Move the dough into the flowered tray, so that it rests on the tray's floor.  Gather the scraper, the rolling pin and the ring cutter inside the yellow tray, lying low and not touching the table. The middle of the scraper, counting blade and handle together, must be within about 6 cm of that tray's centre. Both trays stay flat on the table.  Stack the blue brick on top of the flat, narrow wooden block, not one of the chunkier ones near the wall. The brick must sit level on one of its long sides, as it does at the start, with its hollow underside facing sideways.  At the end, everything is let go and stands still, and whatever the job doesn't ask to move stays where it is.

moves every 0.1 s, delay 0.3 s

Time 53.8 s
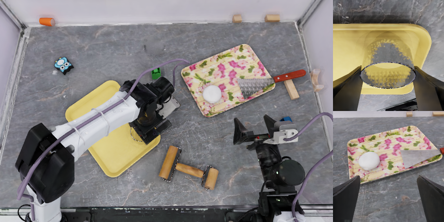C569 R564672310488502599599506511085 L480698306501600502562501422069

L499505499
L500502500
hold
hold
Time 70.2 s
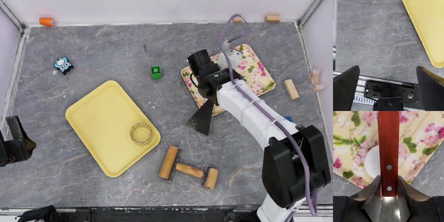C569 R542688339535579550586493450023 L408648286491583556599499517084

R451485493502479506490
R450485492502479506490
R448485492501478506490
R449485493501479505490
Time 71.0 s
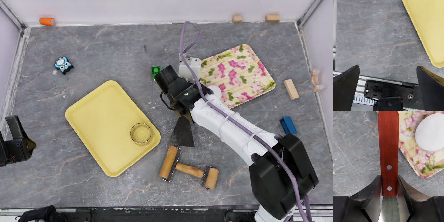C569 R517687331514580558599494484023 L408648286491583556599499517084

R444491495500477505490
R444489495500478505490
R443489493500477505490
R443489493500477505490
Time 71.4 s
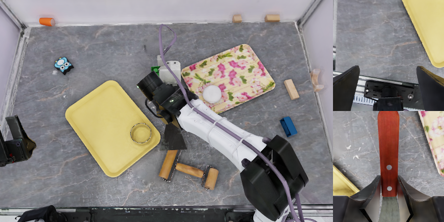C569 R504686328503581559600494502023 L408648286491583556599499517084

R446489493500478505490
R445490491500477505490
R444489491499476505490
R445489491499477504490
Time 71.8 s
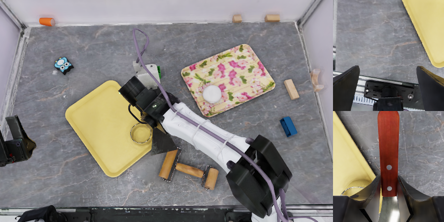C569 R490687325492581558598495520023 L408648286491583556599499517084

R444489490499477504490
R446490486498476503490
R450492485498477502490
R450493484498476502490
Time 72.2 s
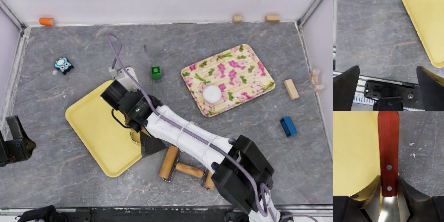C569 R475686323481581556593496537023 L408648286491583556599499517084

R450494484498476502490
R452494484497477502490
R465493488497482502490
R471496488497486502490
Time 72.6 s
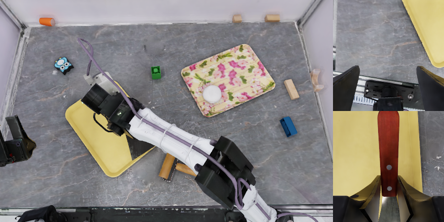C569 R461687320471581551585496553023 L408648286491583556599499517084

R477498489498490502490
R475497491498491503490
R475497490498492503490
R477495490498492503490
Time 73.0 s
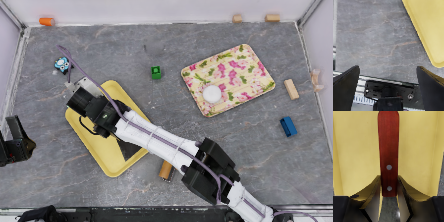C569 R451688317466582546577496564023 L408648286491582556599499517084

R482495492499494503490
R485496493499494504490
R487497495499495504490
R486498496499495504490
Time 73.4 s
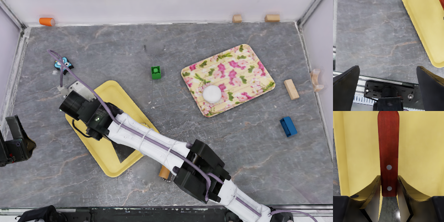C569 R446690316465582545575496566023 L408648286491582556599499517084

R485500496499496504490
R485498497499496504490
R485492498499496505490
R486487499500496506490
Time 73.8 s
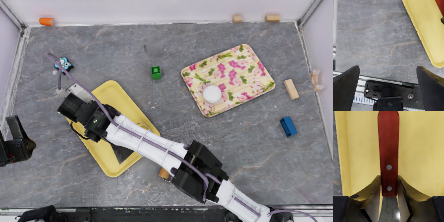C569 R445692315465583544574496567023 L408648286491582556599499517084

R489485499500496506490
R490486498500496505490
R490487498500496505490
R490486498500496505490
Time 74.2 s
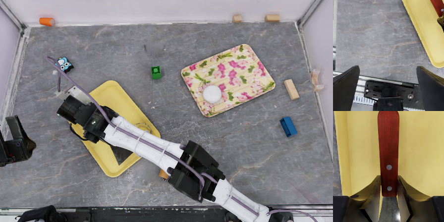C569 R444695315465583544574496567023 L408648286491582556599499517084

R490487498499496505490
R490486498500496505490
R490486498500496505490
R490487498500496505490
R490486498500496505490
R490486498500496505490
R490486498500496505490
R490486498500496505490
R490487498500496505490
R491487498500496505490
R491487499500497505490
R492487500500497505490
R492487500500497505490
R492487500501498505490
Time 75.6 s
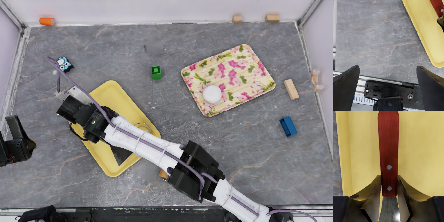C569 R444695314465583543574496568023 L408648286491582556599499517084

R492486501501498505490
R492487501501498504490
R493487501501498504490
R493487501501498504490
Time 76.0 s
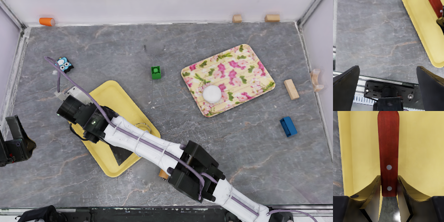C569 R444695314464583542573497568023 L408648286491582556599499517084

R494489500501498504490
R494489500501498504490
R492494500500498504490
R490498499500498504490
R488504498500498504490
R486510497500498503490
R487510497500498503490
R490515498
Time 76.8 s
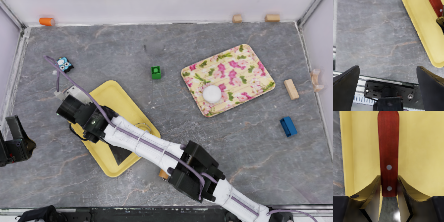C569 R443694314463583543573497568023 L408648286491582556599499517084

R492513500
R493510501500499503490
R495512501
R496513500
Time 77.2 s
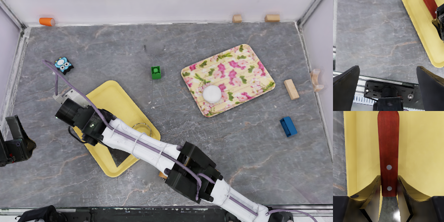C569 R441697313462583542572498569023 L408648286491582556598499517084

R496513500
R497513500
R496511500
R496510500
